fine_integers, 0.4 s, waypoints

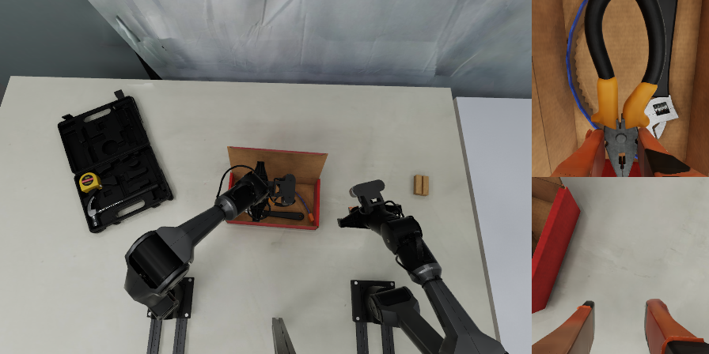R 238 -232 139, 39 10 -91, 26 -97 0, 36. L 282 41 104, 11 -3 -99, -99 6 -11, 24. Camera 60 22 971, 31 0 -95, 2 -100 0
23782,-23248,13855,-29960,-3885,-6371,3604,28233,4133,10384,-21089,22417,-1514,2399

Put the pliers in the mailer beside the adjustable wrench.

23786,-23253,13845,-29948,-3862,-6381,3600,28896,4117,4821,-20799,21988,-1476,1710
